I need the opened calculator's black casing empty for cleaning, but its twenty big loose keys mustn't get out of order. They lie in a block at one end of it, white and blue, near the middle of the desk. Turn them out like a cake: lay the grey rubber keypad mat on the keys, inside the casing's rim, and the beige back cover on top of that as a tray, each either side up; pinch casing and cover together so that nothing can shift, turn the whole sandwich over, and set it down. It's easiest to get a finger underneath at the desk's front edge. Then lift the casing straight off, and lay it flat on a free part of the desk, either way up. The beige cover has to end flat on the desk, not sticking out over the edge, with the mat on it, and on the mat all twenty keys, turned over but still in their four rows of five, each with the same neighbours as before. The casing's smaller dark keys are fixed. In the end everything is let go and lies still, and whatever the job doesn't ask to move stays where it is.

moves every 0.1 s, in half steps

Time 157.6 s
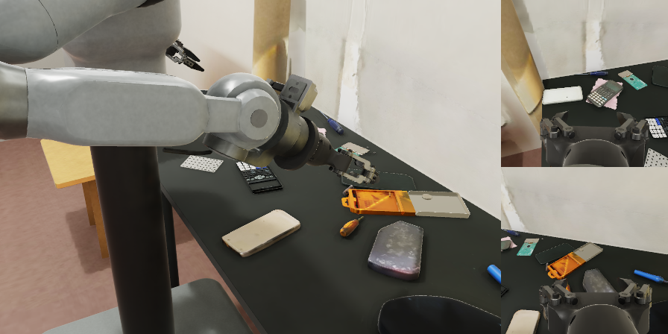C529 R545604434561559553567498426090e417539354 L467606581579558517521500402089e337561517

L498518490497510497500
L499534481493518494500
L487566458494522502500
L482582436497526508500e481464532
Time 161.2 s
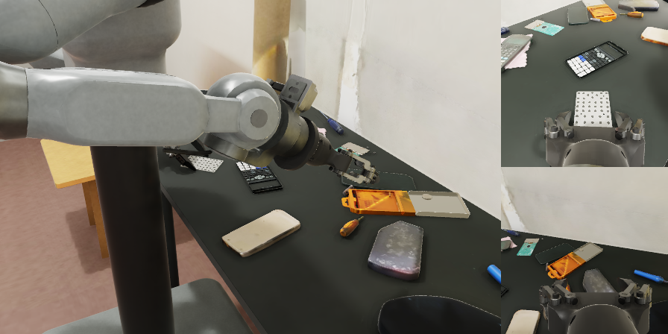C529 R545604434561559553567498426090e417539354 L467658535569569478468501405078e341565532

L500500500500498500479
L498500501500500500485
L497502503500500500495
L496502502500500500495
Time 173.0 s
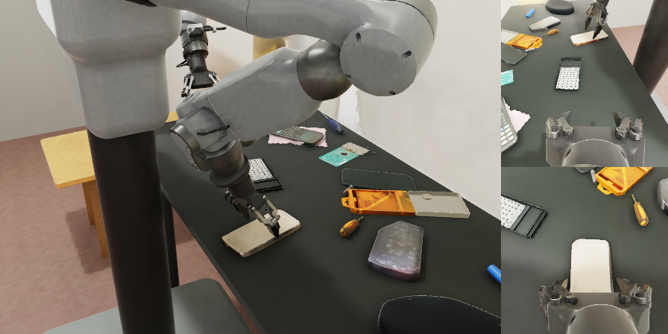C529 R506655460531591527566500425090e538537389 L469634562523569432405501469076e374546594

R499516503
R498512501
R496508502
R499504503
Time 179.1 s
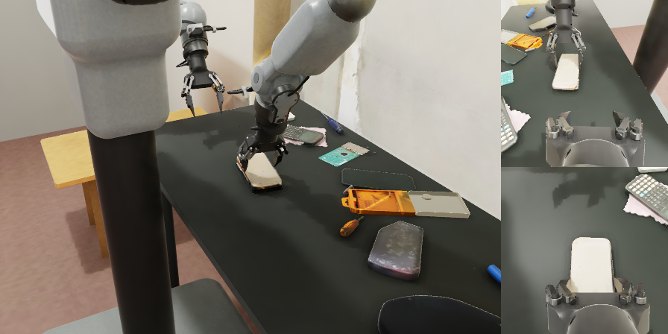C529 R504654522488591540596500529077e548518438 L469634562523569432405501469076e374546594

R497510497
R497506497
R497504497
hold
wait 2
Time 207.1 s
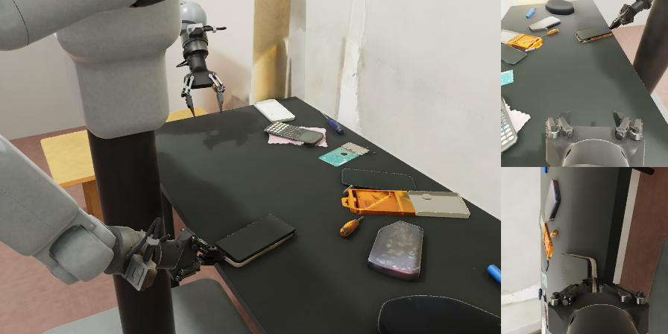C529 R487655440565549558463587469008e402537365 L469634562523569432405501469076e374546594

hold
hold
hold
hold
R493488492
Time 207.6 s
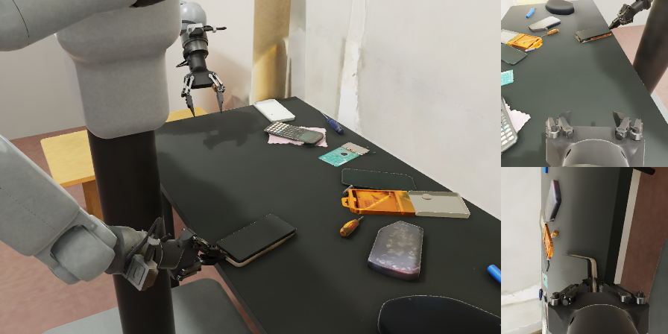C529 R487655440566549558463587469008e402537365 L469634562523569432405501469076e374546594

R484474487
R479450485493494499500
R479434485484488498500
R484446492473478492500
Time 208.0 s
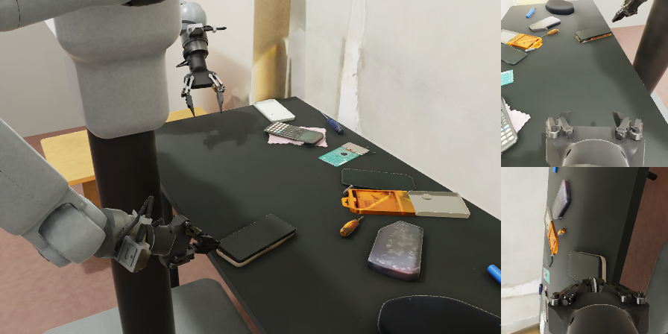C529 R484645437563552558467585459008e402526362 L469634562523569432405501469076e374546594

R488464498464470487500
R500478504463466483540
R508482510465466482540
R516490513466466479540
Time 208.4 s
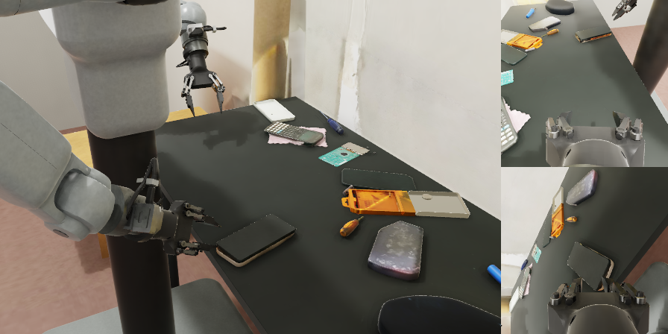C529 R484642438556560557490573432044e406518358 L469634562523569432405501469076e374546594

R520494518468466479540
R523500519469466478540
R525502520469466476527
R525508520469466476512
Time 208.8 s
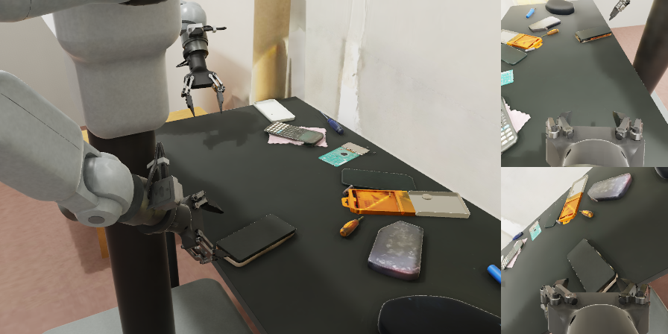C529 R488643441553565554520553417088e410521355 L469634562523569432405501469076e374546594

R524508522469466478500
R524508522469468476500
R525506524469468476500
R522508523469468476500
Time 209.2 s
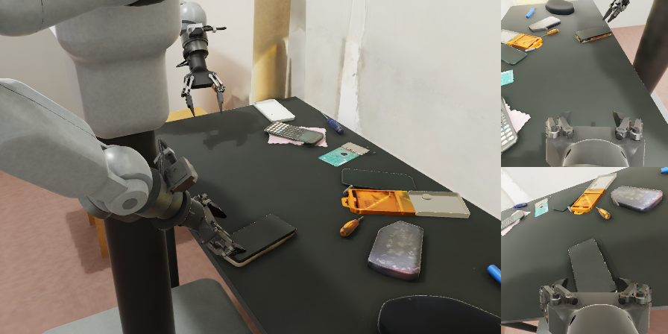C529 R493645444551570550547526416089e414527353 L469634562523569432405501469076e374546594

R524506522469468476500e505538502
R519506520475476482500e495534509
R519502516482484483500
R511502511487488490500
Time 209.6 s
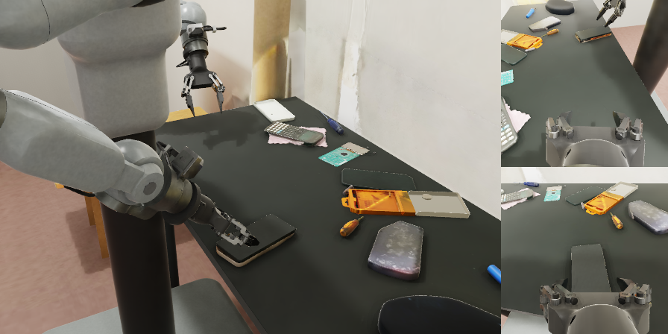C529 R497646447553571546562505422089e415533354 L469634562523569432405501469076e374546594

R505502507491492495500
R504500505497496497500e483506511
Re481502512
hold
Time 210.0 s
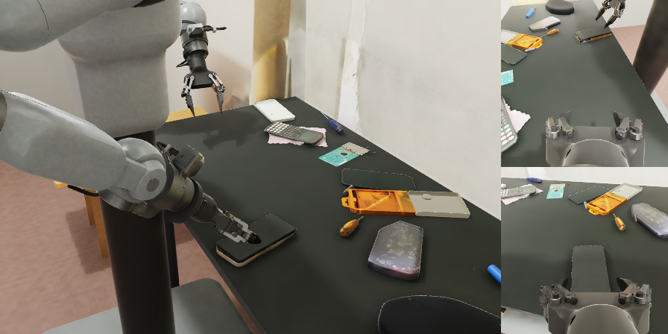C529 R497647448553572546565501424089e414535355 L469634562523569432405501469076e374546594

hold
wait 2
R506510510500498500500
R517518521500496500500
R522522528
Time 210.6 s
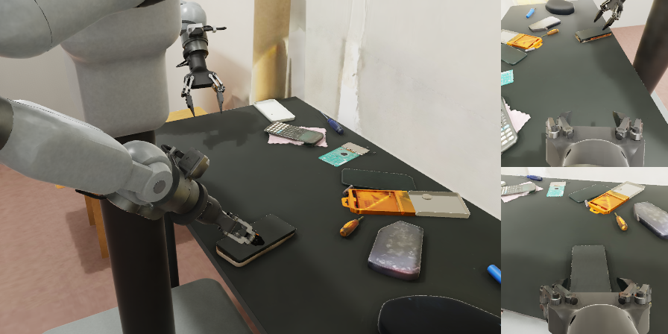C529 R499649450552572546566501425089e414539356 L469634562523569432405501469076e374546594

R522522528502496499500e487550527
R514520523e478540531
R515516509
R509514505
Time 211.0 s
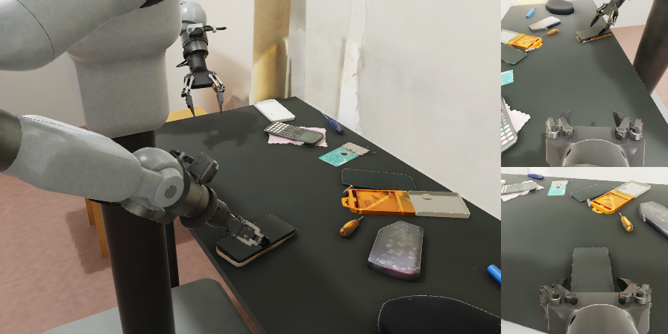C529 R502653453552571547567501426089e412546360 L469634562523569432405501469076e374546594

R504512505
R500506504e482510518
R497502503e481504517
hold
